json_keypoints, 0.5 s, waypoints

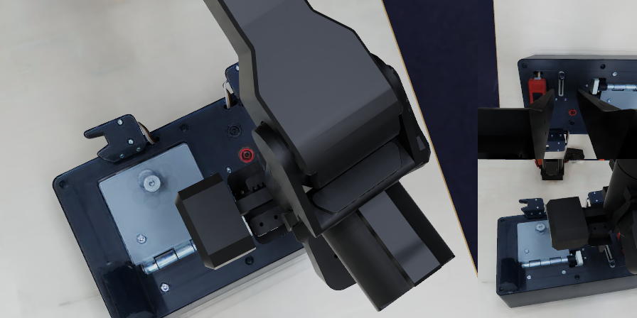R 310 104 120, 0 0 -100, 18 -98 0, 29. Camera 405 27 764, -21 6 -98, 28 96 0
{"arm": {"points": [309.9, 104.0, 240.1, 305.3, 128.2, 120.1, 313.8, 80.4, 120.0]}}

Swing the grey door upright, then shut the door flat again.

{"arm": {"points": [265.3, -8.5, 237.1, 260.8, 15.3, 117.2, 269.2, -31.9, 117.1]}}
